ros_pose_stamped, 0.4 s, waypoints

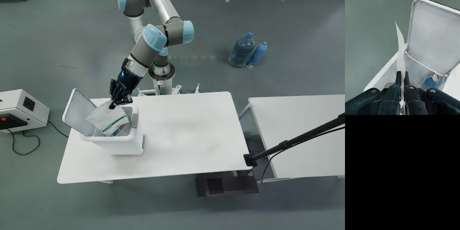R 665 142 469, 66 -37 -65, -49 -87 0, 6. Camera 851 481 959, -44 -19 -88, -41 91 1
pose: {position: {x: 0.6647, y: 0.1419, z: 0.4690}, orientation: {x: 0.879, y: -0.230, z: 0.403, w: 0.108}}
gripper: {position: 0.0057}

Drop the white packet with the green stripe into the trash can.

pose: {position: {x: 0.6640, y: 0.1410, z: 0.4016}, orientation: {x: 0.880, y: -0.228, z: 0.402, w: 0.109}}
gripper: {position: 0.0000}
